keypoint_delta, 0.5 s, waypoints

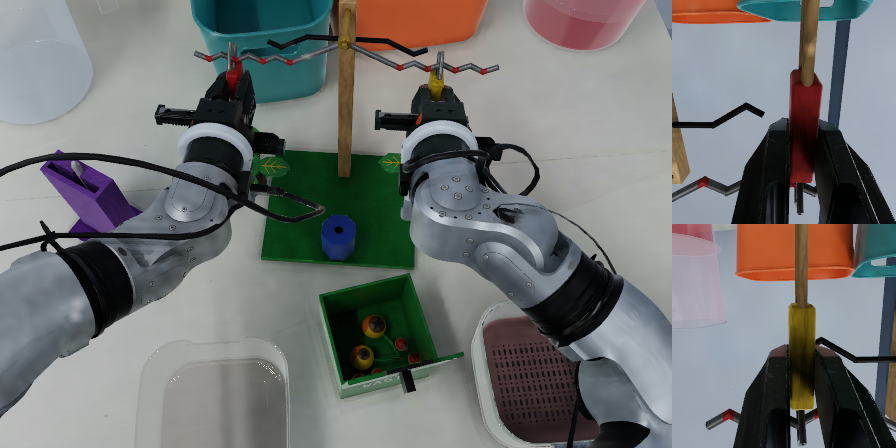R 93 446 367, 7 34 94, -100 1 7, 12. L -95 447 384, 9 17 98, -100 -1 9, 12. Camera 682, 0 89 45, 100 0 0

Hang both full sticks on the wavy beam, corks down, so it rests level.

R485507501486499501510498499 L508505500510502498487500500
